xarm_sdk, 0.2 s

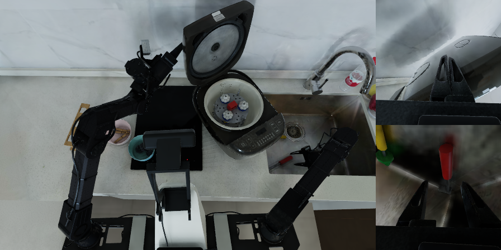R 257 -581 65, 13 53 -84, -90 -29 -32, 49. L 540 -33 571, 71 -67 24, -51 -25 82, 0. Camera 20 -43 1116, 39 0 -92, -3 -100 -1
right.set_servo_cartesian([257.2, -580.7, 65.2, -158.9, 25.8, -62.6])
right.set_gripper_position(412)
left.set_servo_cartesian([539.6, -32.7, 571.2, 73.8, -31.0, 55.1])
left.set_gripper_position(0)

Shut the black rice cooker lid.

right.set_servo_cartesian([254.7, -586.6, 94.3, -159.2, 25.5, -62.1])
right.set_gripper_position(417)
left.set_servo_cartesian([530.4, -56.8, 576.6, 74.9, -31.4, 53.2])
